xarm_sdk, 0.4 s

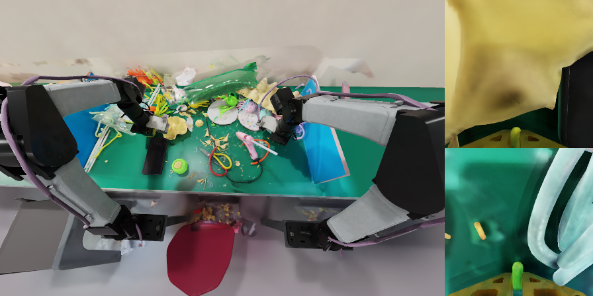R 355 -222 14, 15 -12 -98, 83 -52 19, 5. L 371 332 12, -1 0 -100, -100 5 1, 4. Camera 57 -3 550, 42 3 -91, 4 -100 -2
right.set_servo_cartesian([355.1, -222.2, 13.8, 168.9, 1.0, 58.0])
right.set_gripper_position(47)
left.set_servo_cartesian([370.5, 332.3, 12.5, 179.2, 0.0, -93.1])
left.set_gripper_position(39)

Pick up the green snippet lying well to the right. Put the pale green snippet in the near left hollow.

right.set_servo_cartesian([354.5, -220.9, 37.8, 168.5, 0.8, 58.0])
right.set_gripper_position(0)
left.set_servo_cartesian([369.7, 332.6, 35.9, 179.3, 0.5, -93.1])
left.set_gripper_position(0)
